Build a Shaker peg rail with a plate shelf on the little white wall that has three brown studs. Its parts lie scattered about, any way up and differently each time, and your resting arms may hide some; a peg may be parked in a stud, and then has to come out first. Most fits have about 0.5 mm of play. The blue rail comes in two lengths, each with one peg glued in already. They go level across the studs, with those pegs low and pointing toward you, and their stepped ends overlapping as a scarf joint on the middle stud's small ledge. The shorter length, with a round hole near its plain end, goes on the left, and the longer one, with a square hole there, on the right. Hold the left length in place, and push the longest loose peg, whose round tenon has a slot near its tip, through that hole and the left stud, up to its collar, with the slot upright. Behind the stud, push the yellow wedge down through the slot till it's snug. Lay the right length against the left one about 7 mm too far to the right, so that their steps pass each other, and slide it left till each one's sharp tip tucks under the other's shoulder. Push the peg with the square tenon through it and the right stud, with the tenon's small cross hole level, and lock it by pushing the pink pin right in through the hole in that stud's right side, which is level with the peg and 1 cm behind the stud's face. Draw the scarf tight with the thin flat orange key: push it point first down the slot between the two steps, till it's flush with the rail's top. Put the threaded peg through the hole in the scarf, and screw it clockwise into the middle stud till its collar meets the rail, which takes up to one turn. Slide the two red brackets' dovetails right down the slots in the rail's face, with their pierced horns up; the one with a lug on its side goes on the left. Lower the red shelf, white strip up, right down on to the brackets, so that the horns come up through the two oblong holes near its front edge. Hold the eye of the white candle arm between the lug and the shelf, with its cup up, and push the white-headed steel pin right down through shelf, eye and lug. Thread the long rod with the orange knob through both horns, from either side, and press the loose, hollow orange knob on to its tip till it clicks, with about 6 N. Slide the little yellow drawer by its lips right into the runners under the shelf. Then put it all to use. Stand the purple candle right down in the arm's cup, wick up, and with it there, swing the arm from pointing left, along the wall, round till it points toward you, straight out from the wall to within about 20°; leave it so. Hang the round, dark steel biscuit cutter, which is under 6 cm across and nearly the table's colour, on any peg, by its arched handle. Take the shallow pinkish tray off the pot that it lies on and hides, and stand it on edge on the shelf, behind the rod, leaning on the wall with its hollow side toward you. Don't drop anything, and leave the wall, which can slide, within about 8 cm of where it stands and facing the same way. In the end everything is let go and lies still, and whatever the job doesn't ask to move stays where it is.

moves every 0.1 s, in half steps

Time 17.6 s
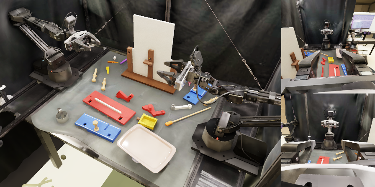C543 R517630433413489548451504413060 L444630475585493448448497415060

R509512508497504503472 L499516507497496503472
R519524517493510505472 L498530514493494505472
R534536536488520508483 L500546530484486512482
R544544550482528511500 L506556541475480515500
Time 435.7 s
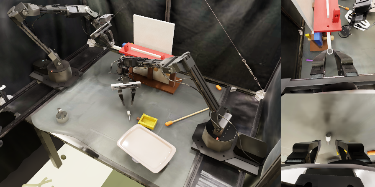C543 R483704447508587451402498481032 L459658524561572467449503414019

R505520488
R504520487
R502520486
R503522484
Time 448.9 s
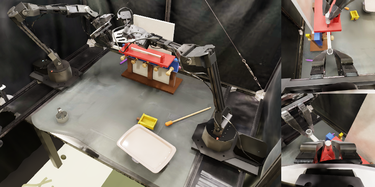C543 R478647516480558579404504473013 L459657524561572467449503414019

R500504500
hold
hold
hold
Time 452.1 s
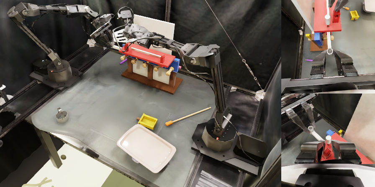C543 R479644511479559578405505470006 L459657524561572467449503414019

R494470513493478499488
R494472524492476500500
R503492530487476499500
R506518532484478497500
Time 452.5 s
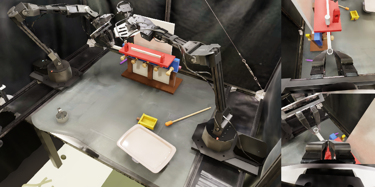C543 R478640513468563570411505455000 L459657524561572467449503414019

R504532525484482497500
R500530518486486498500
R496522513490492499500
R496516510
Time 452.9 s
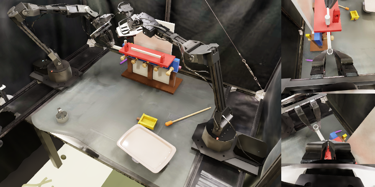C543 R478642515464568563415503448000 L459657524561572467449503414019

R499514510
R499512510
R501512511
R500508508
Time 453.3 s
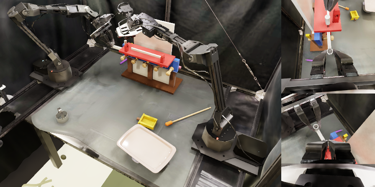C543 R478644515464569563415503448000 L459657524561572467449503414019

R500506506
R500502503
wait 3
R500502500
R500504500
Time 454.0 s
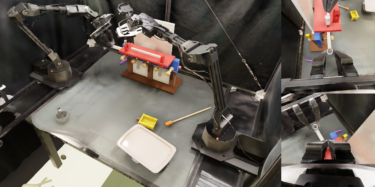C543 R478644516464569563415503448000 L459657524561572467449503414019

R497508500
R499512499
R499514499
R500520497
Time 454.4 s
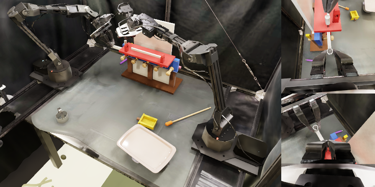C543 R478644516463568563415503447000 L459657524561572467449503414019

R501520496
R501520496
R501516496
R501514496
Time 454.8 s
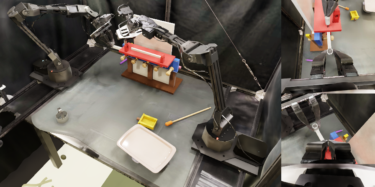C543 R477646516463568563415503447000 L459657524561572467449503414019

R503516494
R502520491
R502520491
R502524491
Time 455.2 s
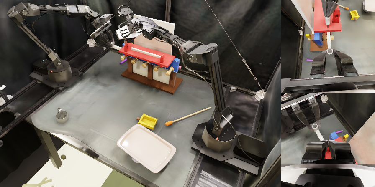C543 R477646516463567564415503447000 L459657524561572467449503414019

R504526493
R504528493
R504530493
R504534493496502496500
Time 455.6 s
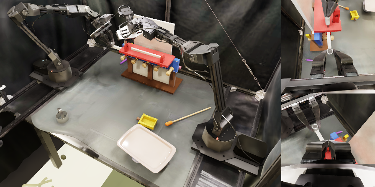C543 R477646516462566564415503447000 L459657524561572467449503414019

R504536493496502496500
R502536491496502496500
R504542493493502496500
R504542493493500496500
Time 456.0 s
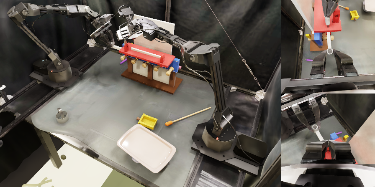C543 R477646516462565565415503448000 L459657524561572467449503414019

R504546493493500496500
R502548491491500495500
R504552493491502492500
R504554493491502492500
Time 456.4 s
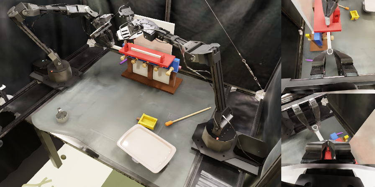C543 R477646516461564566415502447000 L459657524561572467449503414019

R504556493491502492500
R504558493490502493500
R504562493490500493500
R504564493490500493500
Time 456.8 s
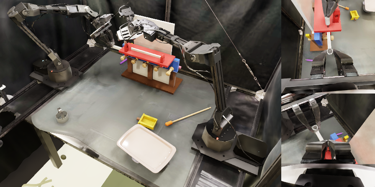C543 R477646517461564566415502447000 L459657524561572467449503414019

R504564490490500491500
R505562491490502491500
R505562491490502491500
R504560490488502492500
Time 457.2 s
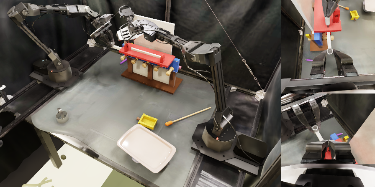C543 R477646517461563567415503447000 L459657524561572467449503414019

R505562491488502492500
R504562490488502492500
R505564491487502491500
R505562491487500491500
R504562493487500491500
